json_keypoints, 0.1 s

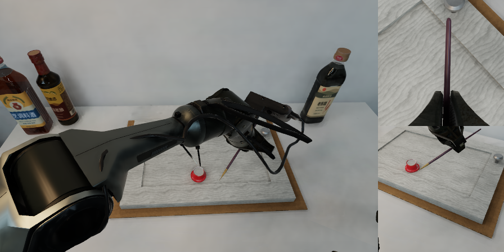R 126 -222 199, 77 45 -45, 51 -86 0, 99. L 387 -118 102, 43 -31 -85, -63 -78 -3, 4. Camera 17 15 540, 70 1 -72, -1 -100 -2
{"right": {"points": [33.7, -276.6, 253.4, 96.0, -171.0, 199.4, 156.3, -273.5, 199.5]}, "left": {"points": [335.0, -80.2, 203.7, 379.2, -127.0, 101.7, 394.2, -108.3, 102.5]}}

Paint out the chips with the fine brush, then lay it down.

{"right": {"points": [33.8, -276.4, 253.3, 95.7, -170.4, 199.3, 156.5, -273.7, 199.3]}, "left": {"points": [348.5, -45.2, 205.2, 382.5, -85.4, 96.9, 395.9, -70.6, 97.4]}}
